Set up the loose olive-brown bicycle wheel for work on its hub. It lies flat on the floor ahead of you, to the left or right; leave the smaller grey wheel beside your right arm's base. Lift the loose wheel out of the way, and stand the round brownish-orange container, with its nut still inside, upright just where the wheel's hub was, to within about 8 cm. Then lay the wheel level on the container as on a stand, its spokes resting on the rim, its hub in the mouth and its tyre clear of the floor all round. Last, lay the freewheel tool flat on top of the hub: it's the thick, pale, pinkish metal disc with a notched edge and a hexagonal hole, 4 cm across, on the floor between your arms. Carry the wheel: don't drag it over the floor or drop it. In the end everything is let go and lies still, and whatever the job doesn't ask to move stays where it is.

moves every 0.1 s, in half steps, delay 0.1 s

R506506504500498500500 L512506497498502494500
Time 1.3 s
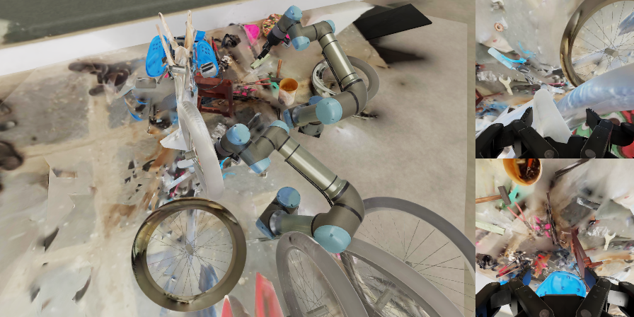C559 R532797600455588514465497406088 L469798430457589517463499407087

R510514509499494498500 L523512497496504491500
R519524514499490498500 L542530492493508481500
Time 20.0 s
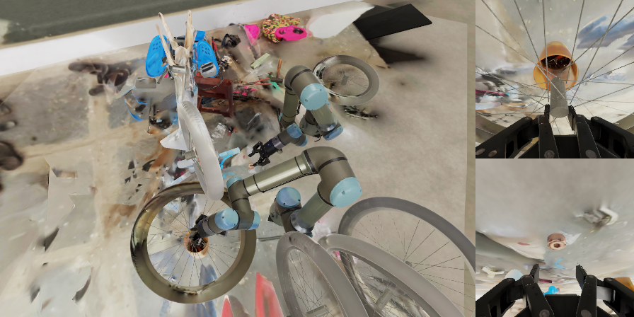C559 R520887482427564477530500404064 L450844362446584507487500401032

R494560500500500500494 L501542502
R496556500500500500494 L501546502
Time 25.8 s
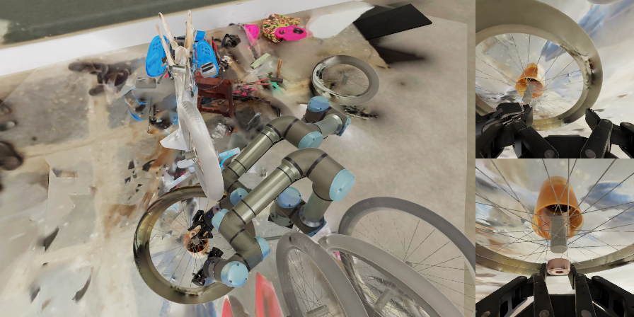C559 R450844362430565471538500408039 L463822325453584527449500414087

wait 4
R501512497
R501524493
R502528495
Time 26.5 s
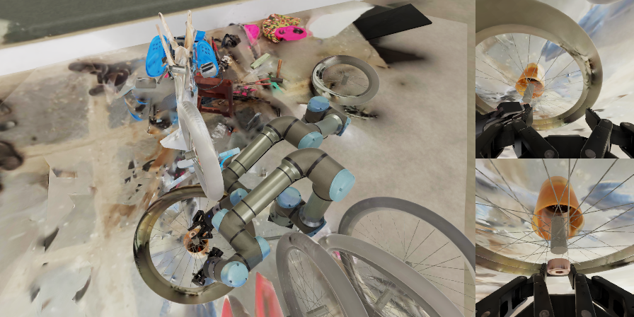C559 R450846362430565471538500408039 L463822325453584527449500414087

R500522496
R500514500
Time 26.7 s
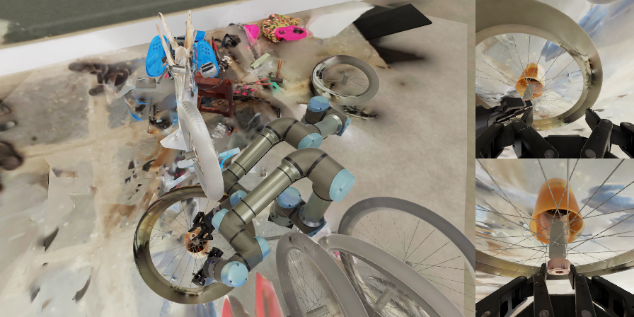C559 R450848361430565471538500408039 L463822325453584527449500414087

R499512498
R500506500
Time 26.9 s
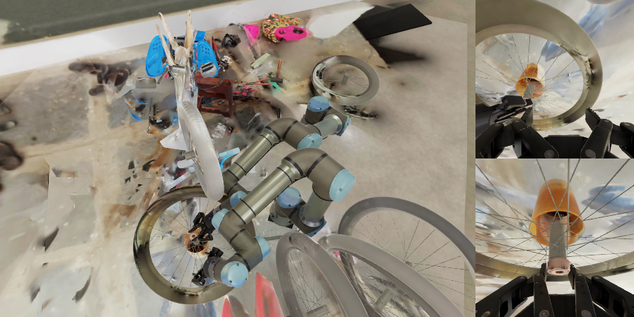C559 R450849361430565471538500408039 L463822325453584527449500414087

hold
hold
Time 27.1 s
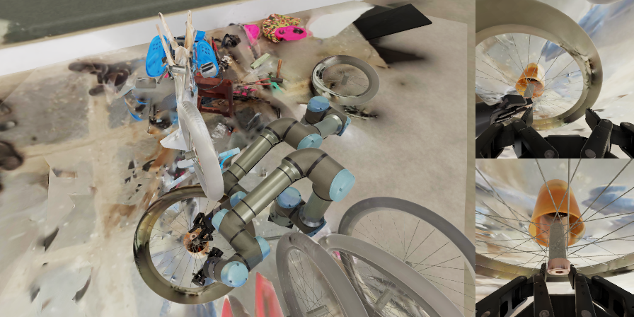C559 R450850361429565471538500408039 L463822325453584527449500414087

hold
R500500500500500500527
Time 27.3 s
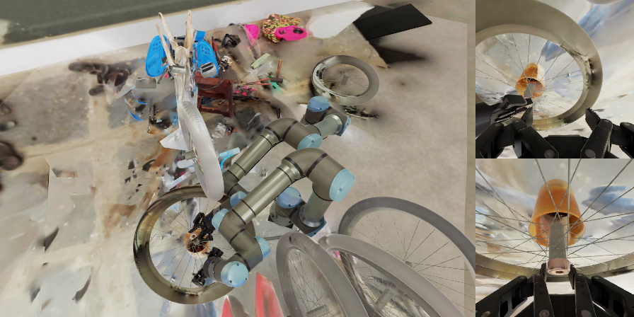C559 R450850361429565471538500408039 L463822325453584527449500414087

R500500500500500500527
R500498500500500500527
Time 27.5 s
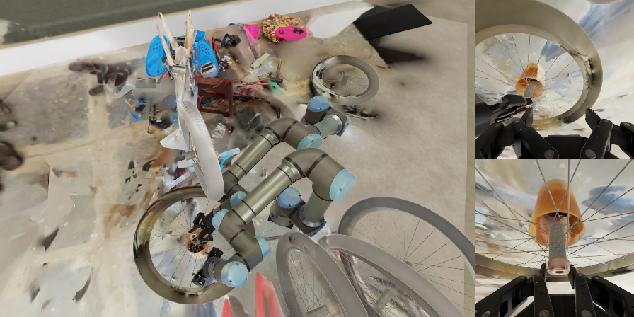C559 R450850361429565471538500408046 L463822325453584527449500414087

R500496500500500500520
R502478499500500500507
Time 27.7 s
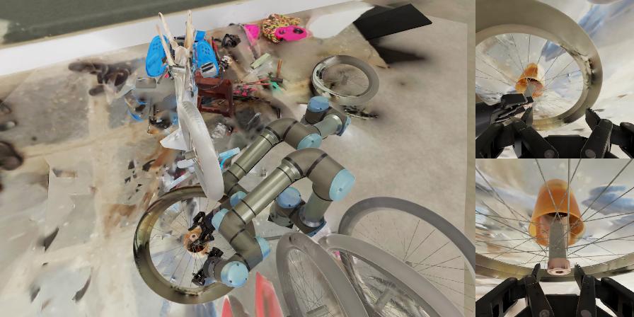C559 R450850361430565471538500408066 L463822325453584527449500414087

R502458499
R532454509500502504500
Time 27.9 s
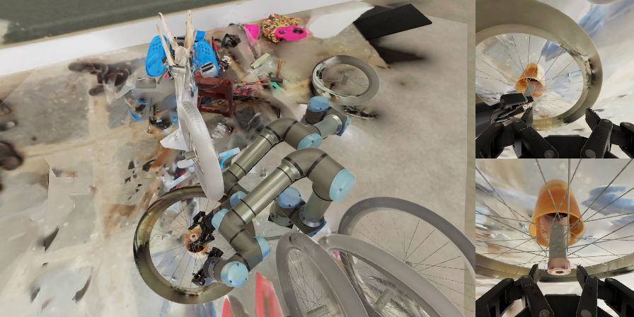C559 R450848361430565471538500408066 L463822325453584527449500414087

R561460518497504508500
R598484536497506508511
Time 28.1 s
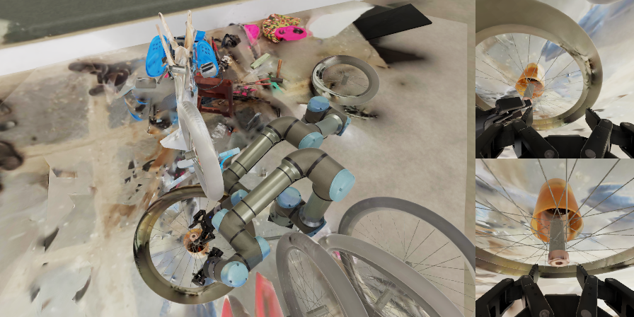C559 R455845363428564472537501407066 L463822325453584527449500414087

R609494545496504506511
R602492556498502501518
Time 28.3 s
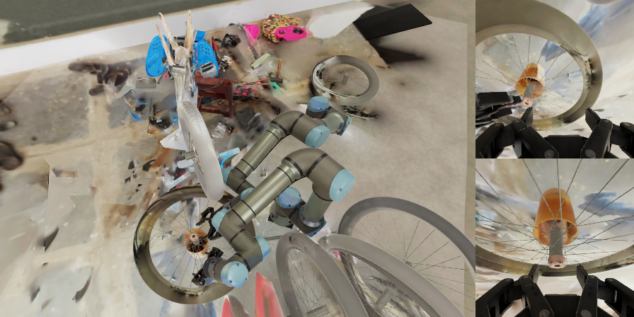C559 R464845367427562472535500406077 L463822325453584527449500414087

R583478557499498498508
R550466549502496495511
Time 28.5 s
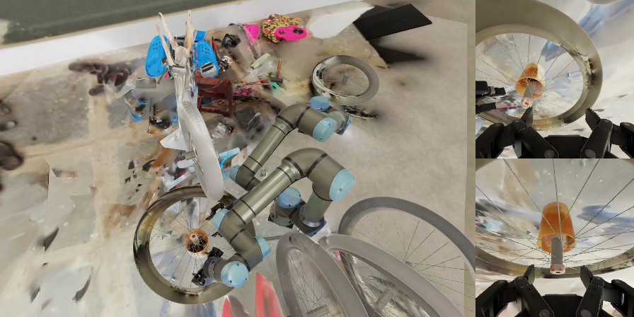C559 R472844372427562472535500406084 L463822325453584527449500414087

R530464537502494495500
R508474520
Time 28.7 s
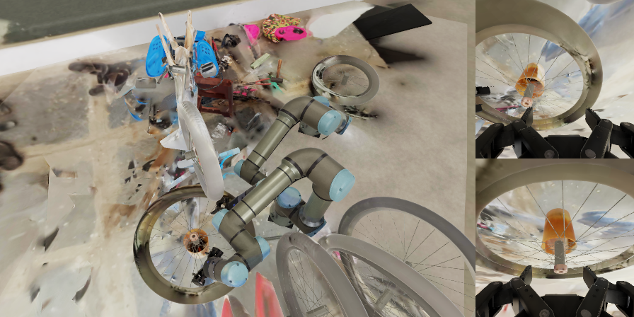C559 R475841375429564471537500407088 L463822325453584527449500414087

R502486510
R498494501
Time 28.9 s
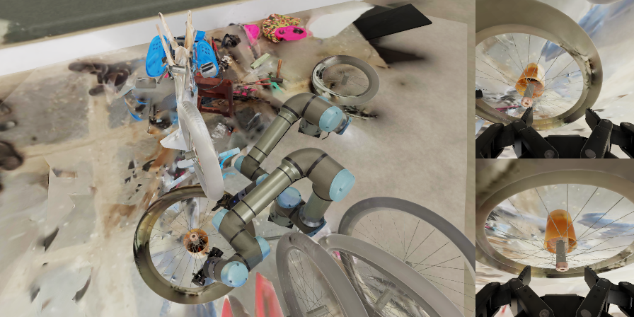C559 R476840377429564471538500407088 L463822325453584527449500414087

R498496501
R498496501
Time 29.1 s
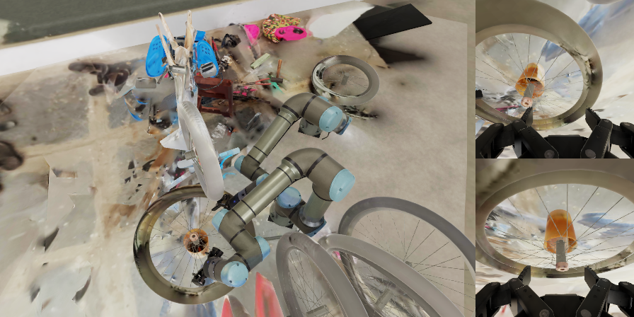C559 R476840377429565471538500407088 L463822325453584527449500414087

R498496501
R500496500
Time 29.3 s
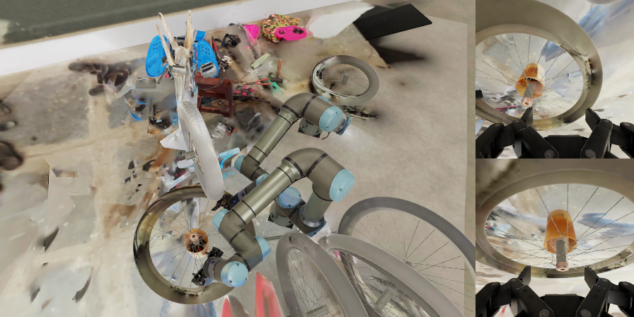C559 R476840377429565471538500407088 L463822325453584527449500414087

R500496500
hold
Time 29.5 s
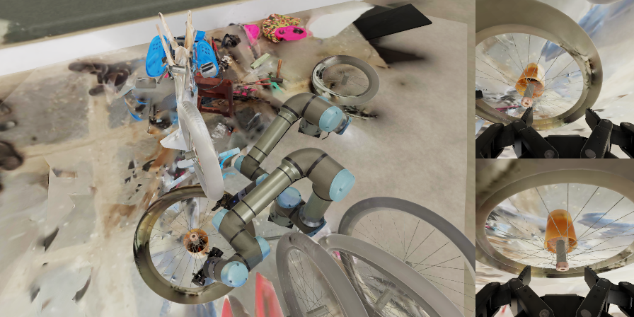C559 R476840377429564471538500407088 L463822325453584527449500414087

hold
hold
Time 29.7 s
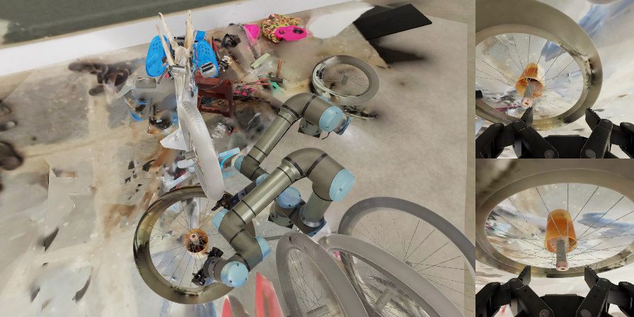C559 R476840377429564471538500407088 L463822325453584527449500414087

hold
hold
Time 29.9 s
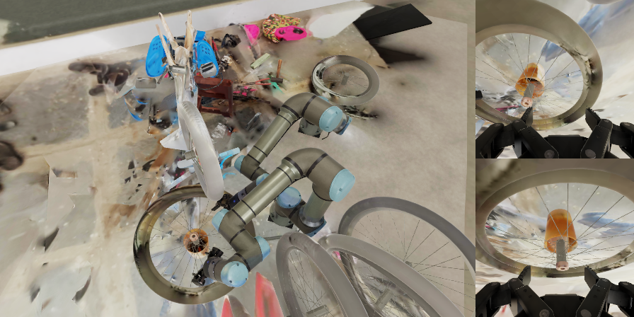C559 R476839377429564471538500407088 L463822325453584527449500414087

hold
hold
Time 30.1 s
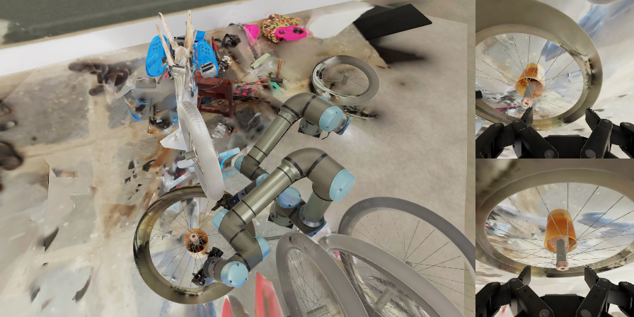C559 R476839377429564471538500407088 L463822325453584527449500414087

done
